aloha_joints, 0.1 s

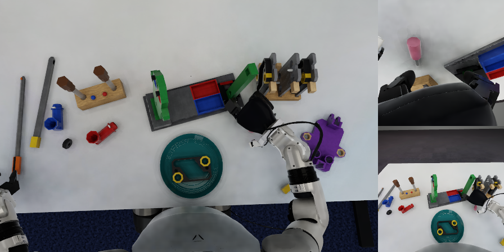R joints -12 -42 17 9 -93 -28 -22, 343 -170 24, 53 -12 -84, 35 93 8, 82, tips -18 32 125, -20 126 123, -48 41 56. L joints 16 66 8 28 -49 43 29, 165 500 41, 61 -5 -79, 0 100 -7, 38, tips 10 53 125, 11 100 132, 47 35 55. Camera 155 15 692, 20 -1 -98, -3 -100 1
[0.279, 1.145, 0.148, 0.496, -0.854, 0.751, 0.514, 0.41, 0.010, 0.053, 0.125, 0.011, 0.100, 0.132, 0.047, 0.035, 0.055, -0.215, -0.729, 0.296, 0.165, -1.629, -0.494, -0.385, 0.88, -0.018, 0.032, 0.125, -0.020, 0.126, 0.123, -0.048, 0.041, 0.056]

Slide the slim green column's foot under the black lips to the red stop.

[0.279, 1.145, 0.148, 0.496, -0.854, 0.751, 0.514, 0.47, 0.010, 0.054, 0.125, 0.011, 0.099, 0.132, 0.047, 0.035, 0.055, -0.254, -0.715, 0.312, 0.208, -1.646, -0.495, -0.392, 0.94, -0.017, 0.032, 0.125, -0.020, 0.126, 0.124, -0.048, 0.041, 0.056]
